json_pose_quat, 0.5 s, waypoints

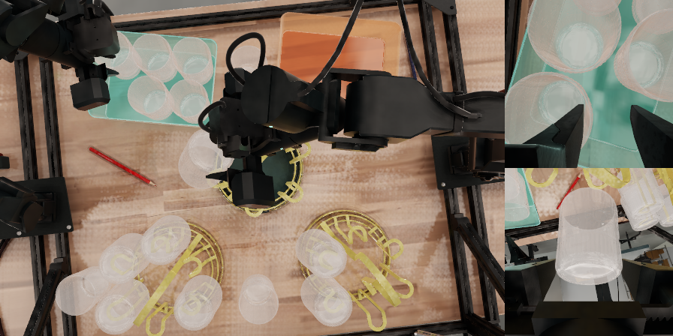R 53 58 277, -11 78 -61, -98 3 21, 71. L 252 244 137, 2 -32 -95, -100 -9 1, 29. Camera 0 9 799, 4 -1 -100, -11 -99 1
{"right": {"position": [0.053, 0.058, 0.277], "rotation": [0.242, -0.590, 0.677, 0.367], "gripper": 0.071}, "left": {"position": [0.252, 0.244, 0.137], "rotation": [0.115, 0.727, -0.666, 0.118], "gripper": 0.029}}

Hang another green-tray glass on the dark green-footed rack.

{"right": {"position": [0.051, 0.062, 0.272], "rotation": [0.187, -0.605, 0.700, 0.329], "gripper": 0.057}, "left": {"position": [0.259, 0.250, 0.127], "rotation": [0.058, 0.738, -0.670, 0.059], "gripper": 0.030}}
